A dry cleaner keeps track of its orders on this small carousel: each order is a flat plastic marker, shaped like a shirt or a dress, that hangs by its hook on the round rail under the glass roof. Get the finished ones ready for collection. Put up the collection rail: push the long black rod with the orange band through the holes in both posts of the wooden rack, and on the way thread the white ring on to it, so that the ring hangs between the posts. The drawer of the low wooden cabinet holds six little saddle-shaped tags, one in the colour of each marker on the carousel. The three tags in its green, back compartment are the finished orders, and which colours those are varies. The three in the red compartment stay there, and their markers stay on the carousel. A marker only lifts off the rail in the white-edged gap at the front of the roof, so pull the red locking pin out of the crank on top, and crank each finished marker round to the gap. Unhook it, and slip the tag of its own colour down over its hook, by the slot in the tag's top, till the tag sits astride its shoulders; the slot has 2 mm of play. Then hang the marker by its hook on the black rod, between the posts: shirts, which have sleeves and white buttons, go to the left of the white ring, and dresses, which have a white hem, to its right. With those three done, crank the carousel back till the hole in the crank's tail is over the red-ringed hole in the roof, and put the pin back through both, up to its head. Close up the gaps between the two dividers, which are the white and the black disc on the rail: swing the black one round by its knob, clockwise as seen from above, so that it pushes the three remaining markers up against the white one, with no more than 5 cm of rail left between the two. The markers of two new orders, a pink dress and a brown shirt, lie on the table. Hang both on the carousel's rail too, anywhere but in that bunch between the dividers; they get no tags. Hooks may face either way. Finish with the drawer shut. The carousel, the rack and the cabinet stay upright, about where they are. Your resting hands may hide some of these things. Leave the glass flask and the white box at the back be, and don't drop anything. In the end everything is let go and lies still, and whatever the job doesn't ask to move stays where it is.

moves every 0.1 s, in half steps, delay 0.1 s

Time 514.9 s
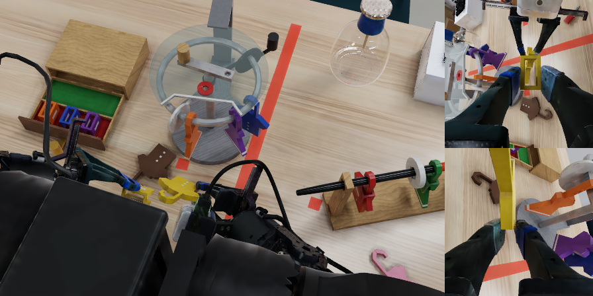C563 R486683323442542570535435568008e547633251 L473660309586550511473563427019e394593293

L511492480504512501490
L508494485502508501490
L508502493502506501490
L510506497502506501490
L512508498502508499490
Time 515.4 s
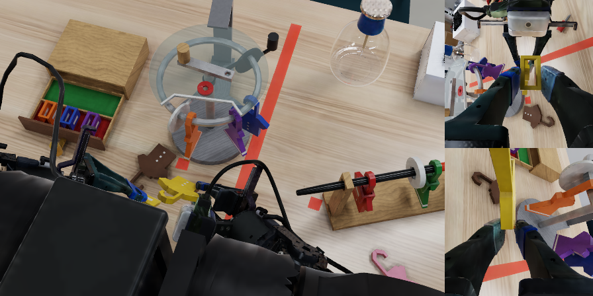C563 R486683323442542570535435568008e547633251 L475659306586551506467565431019e394594293

L514510498502508499490
L513510500504506501490
L509504501
L505500503
hold
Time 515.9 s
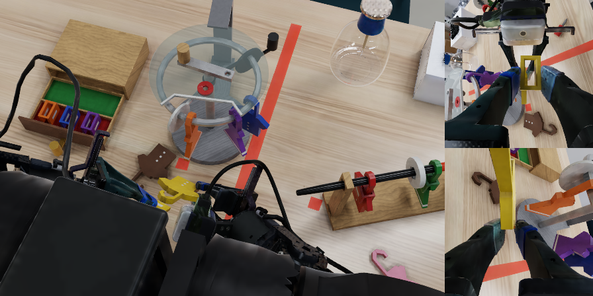C563 R486683323442542570535435568008e547633251 L477661305586551502463565434019e394597294

hold
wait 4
L498500507500498500490
L497500511501494502490
L499504511
L502506508
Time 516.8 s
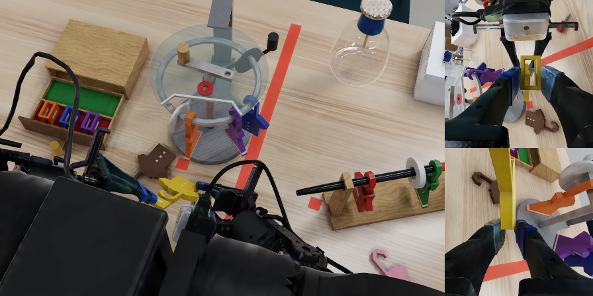C563 R486683323442542570535435568008e547633251 L477661306586552504464566434019e394597294

L504506507
L505508509
L504504505
hold
hold
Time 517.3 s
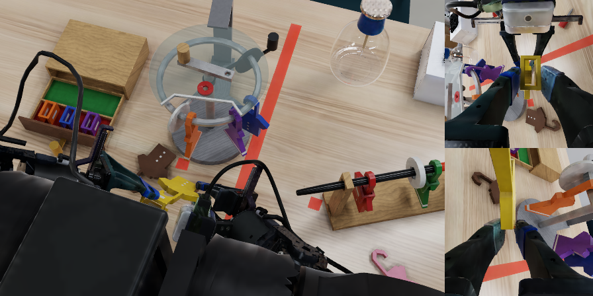C563 R486683323442542570535435568008e547633251 L477663308585552505464566434019e395599294

hold
L504500501502498499490
L506500500504494501490
L509506501
L509510501
L508512506
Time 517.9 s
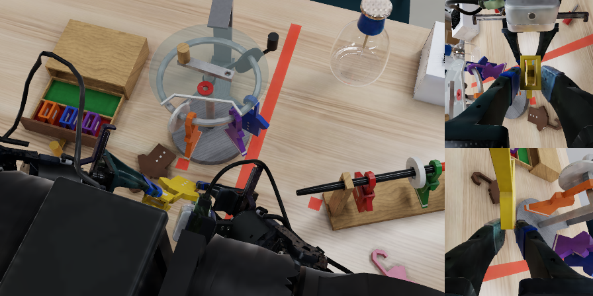C563 R486683323442542570535435568008e547633251 L479664309585552509465567434019e395600294

L505514509
L504510507
L506510505
L506510505
L504510505
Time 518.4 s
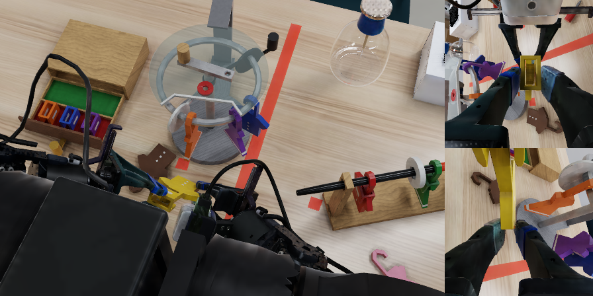C563 R486683323442542570535435568008e547633251 L480667311585552509466567434019e396603295

L503504503
hold
hold
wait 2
L501506504
L504512507
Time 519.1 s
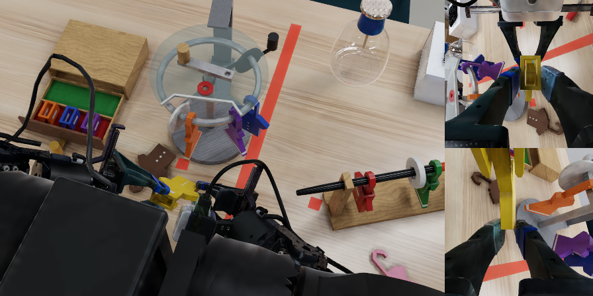C563 R486683323442542570535435568008e547633251 L480668312585552509466567434019e397605295

L505514511502500501490
L507512510
L506514513
L506516513
L506512513
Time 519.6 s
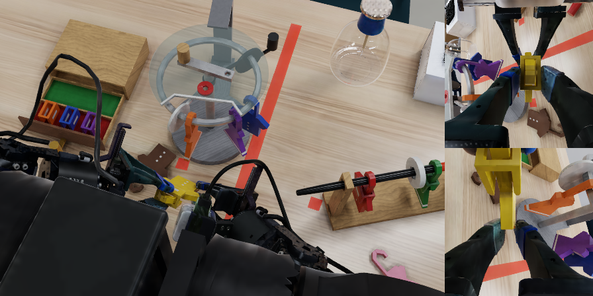C563 R486683323442542570535435568008e547633251 L481671314584553509465567434019e398608295

L507512510
L505512509e506518494
L505512509e506518494
L504510507
L503506503
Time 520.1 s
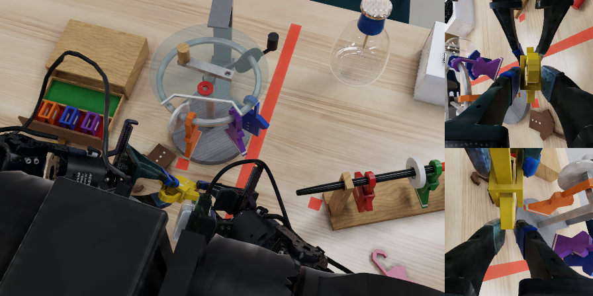C563 R486683323442541570535435568008e547633251 L482674317584553509465567435019e400611295

hold
hold
hold
L500502500500498500518
L500500500500498500518
L499500498500500500515
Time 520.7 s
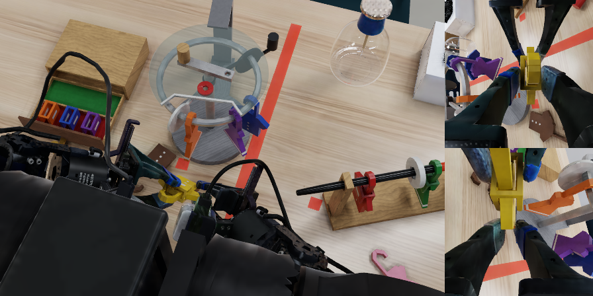C563 R486683323442542570535435568008e547633251 L483674317585553509465567435027e401612295

hold
hold
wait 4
L473492508498498501500
L445484519498496499500
L427482527
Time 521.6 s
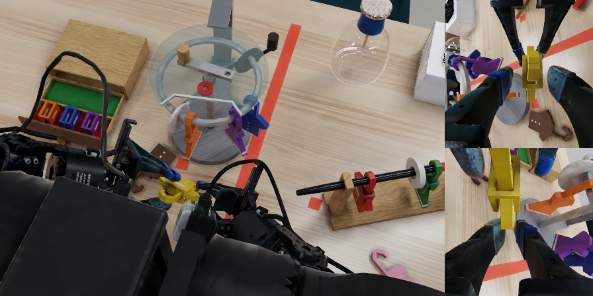C563 R486683323442542570535435568008e547633250 L481673317585551509466567434035e400611295

R526490490498508507493 L449488526494488502500
R554482479496516514493 L475490527487482500500
R575482473494520514493 L492486523486480494500
R551488482496512507493 L496492514491488497500
R545484484497512509493 L498494513491488497500
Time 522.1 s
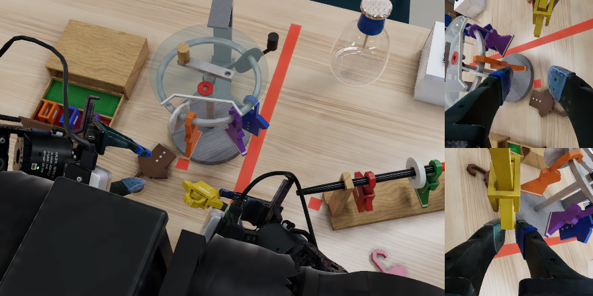C563 R495681319445540573545441566008e551629245 L473669323585550515476563426035e397605295

R557478481496516514493 L501490516486482496500
R576480475494520514493 L502488520486480494500
R549488483496512507493 L502492512491488497500
R547486482497512509493 L502492512491488497500
R556480479496516514493 L505488515488484495500
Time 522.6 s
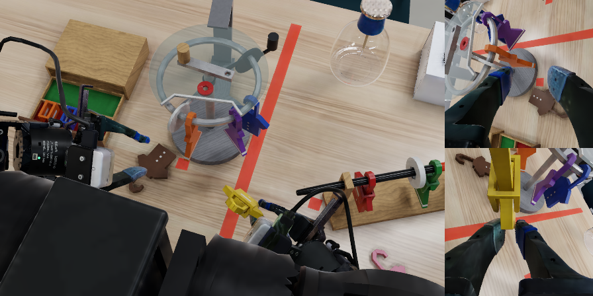C563 R507677314449537578559449562008e557622239 L473667327585548522489557418035e397604294

R575482473493520512493 L504486520486480494500
R549488483496512507493 L504492511491488497500
R547486483497512509493 L502492512491488497500
R559482482496516514493 L503488518486484494500
R576484475493518512493 L505486522485480492500
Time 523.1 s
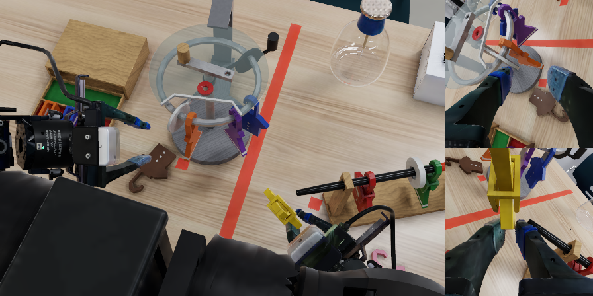C563 R519673309456534583573460556008e561615234 L474665331584547529503549413035e397604294

R578494480491520513493e511468482 L506484525485478492500
R579506484488522514493e506476486 L508482527483476493500
R564510491489520512493 L506484521488482493500
R560520498486518510493 L507482523487482491500
R564530505483520512493 L507482529484478490500
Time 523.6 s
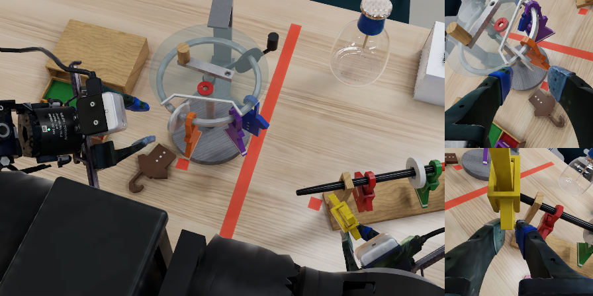C563 R536673306465536587586475545008e563609231 L474662337580547538521536409035e397604294

R557526508487518506493 L510482524489482493500
R551528516489518505493 L511482524489482493500
R550542518485520511493 L511480528484478490500
R550538520486520509493 L509480529489480491500
R553538522485520507493 L511480528489482491500
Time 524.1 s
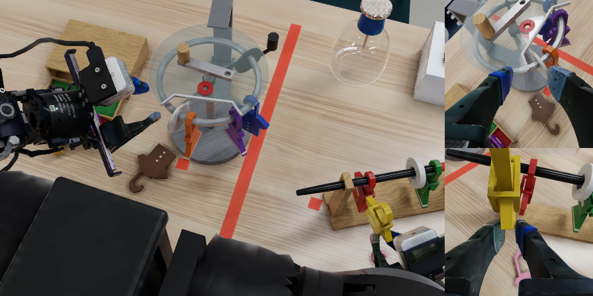C563 R547681307474544586593488535008e562611232 L475659343575548545538524411035e397605295

R551540522484518509493 L511482528487480491500
R551538522486518509493 L511478530489482491500
R536526529491514505493 L511478528488482489500
R520520531494508502493 L509480531489480491500
R512512532499506502493 L510482526491482490500
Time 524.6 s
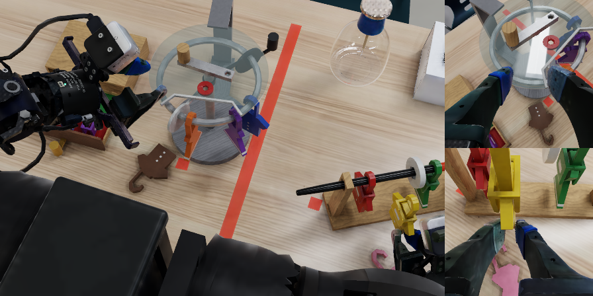C563 R557691311482554582598499522008e560618237 L476656351569549553556511418035e399608296

R509508522 L512484517493490492500
R505504511 L512490513494494495500
R504502505 L512494513497494497500
L513496515499494496500
L513498515497496497500
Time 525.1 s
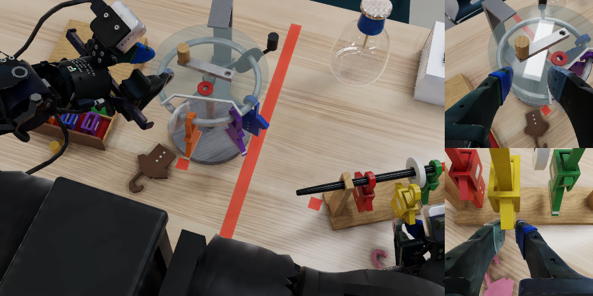C563 R559692315484554583598500519008e559621239 L478654354566550557563504423035e400610297

L510498518497494497500
L510496518497494497500
L507496510
L504496505
L501496504
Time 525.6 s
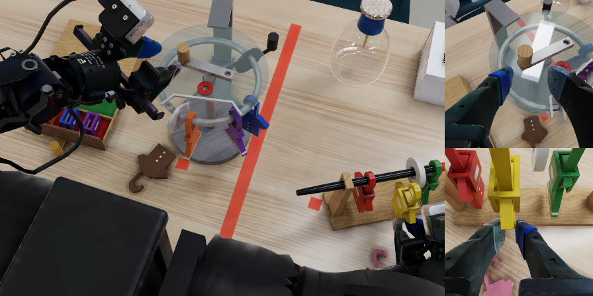C563 R559692315484554583598500519008e559621240 L480654357565550558566502425035e402613298

hold
L501498504
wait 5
R497510509 L509508508
R495520516498498499493 L518516518
R494514523 L523520522
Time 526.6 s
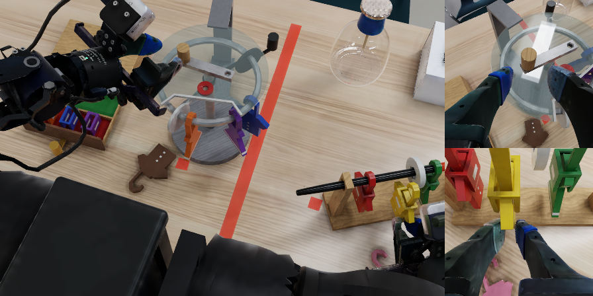C563 R558693316483554582598500520008e558622241 L480655359564550559567501426035e403614299

R499504523 L527520519
R500498515 L518512511
R496500514 L511504503499502498465
R497502518 L504502499500502500465
R496498516 L502502499500500500478
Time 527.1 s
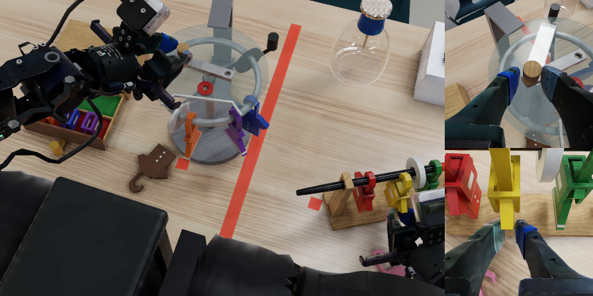C563 R557695320483555582598500520008e557624244 L484657362565549558567501425020e408618301

R500500513 L499502498500500500483
R499504511 L499502498500500500483
R498504513 L499502498500500500483
R498508507
R501514502
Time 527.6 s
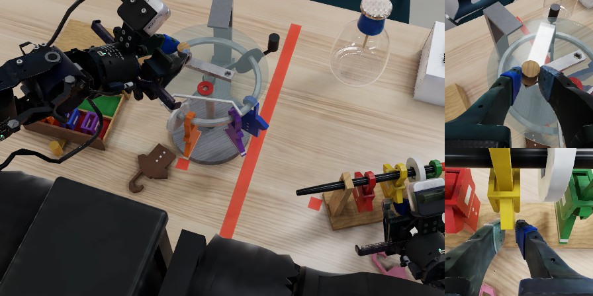C563 R557695324483555582598500520008e556626246 L484657362565549558566501425017e408618301

R502516499
R502508501
hold
hold
hold
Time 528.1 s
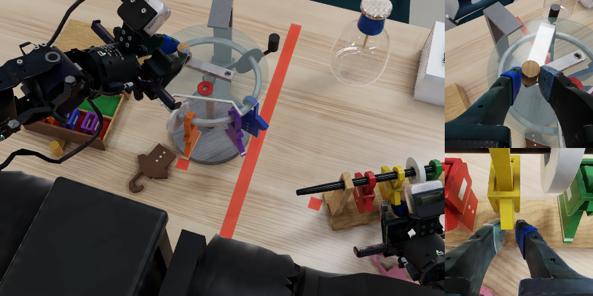C563 R557697324483555582598500521008e555627248 L484657362565549558567501425017e408618301

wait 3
R502500499500502500514 L506502506
R499500498500502500509 L511502515
R499500498500500500506 L517504520
L519504519
R503482476 L520502517
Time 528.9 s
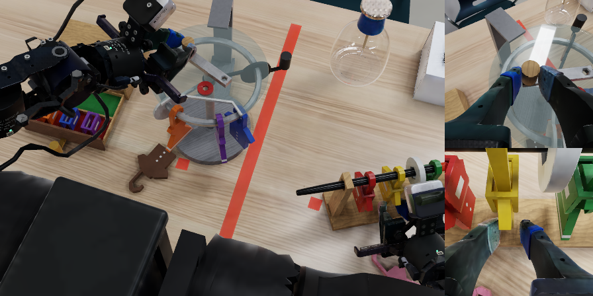C563 R557698324484555582598499520016e555626247 L486657365565549559567501426017e410619303

R508466451 L521500514
R488474441486498496500 L522500512
R463484448475498493500 L524502509
R429488465472494496517 L526502504
R422494472467492495517 L525502501
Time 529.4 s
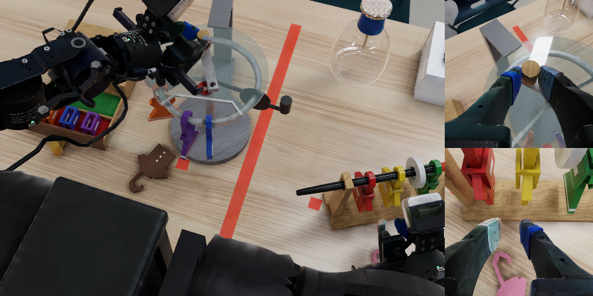C563 R553694314485564575598499520019e559620239 L491657368565549558567501425017e414621305

R449496484478494496510 L516502499
R447498483478494496500 L508502500
R444506473468496491500
R445498483478496496500
R445494492480496496500
